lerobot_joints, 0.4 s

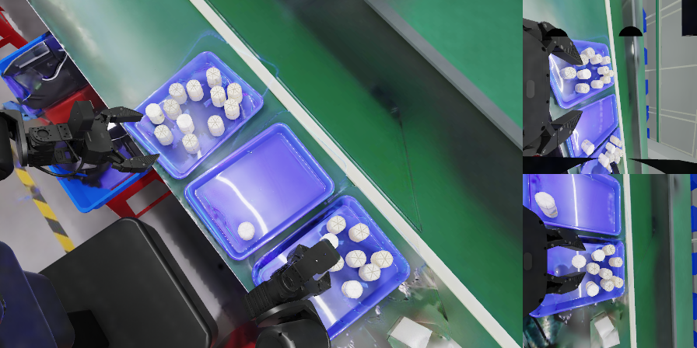R joints -29 -46 27 -108 -110 54 -70, 507 -241 105, 50 0 -87, 1 -100 1, 56. L joints 30 14 18 -162 31 71 4, 369 223 150, 80 -15 -59, -17 -99 2, 108. Camera 374 -209 1021, 16 23 -96, 82 -58 0
{"right_j1.pos": -29.2, "right_j2.pos": -46.3, "right_j3.pos": 27.2, "right_j4.pos": -108.3, "right_j5.pos": -110.2, "right_j6.pos": 54.2, "right_j7.pos": -69.6, "right_grip.pos": 52, "left_j1.pos": 30.2, "left_j2.pos": 14.4, "left_j3.pos": 17.6, "left_j4.pos": -161.6, "left_j5.pos": 31.0, "left_j6.pos": 71.5, "left_j7.pos": 3.9, "left_grip.pos": 100}

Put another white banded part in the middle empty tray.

{"right_j1.pos": -26.5, "right_j2.pos": -45.4, "right_j3.pos": 28.4, "right_j4.pos": -106.7, "right_j5.pos": -103.1, "right_j6.pos": 52.5, "right_j7.pos": -63.9, "right_grip.pos": 52, "left_j1.pos": 30.2, "left_j2.pos": 14.4, "left_j3.pos": 17.6, "left_j4.pos": -161.6, "left_j5.pos": 31.0, "left_j6.pos": 71.5, "left_j7.pos": 3.9, "left_grip.pos": 100}
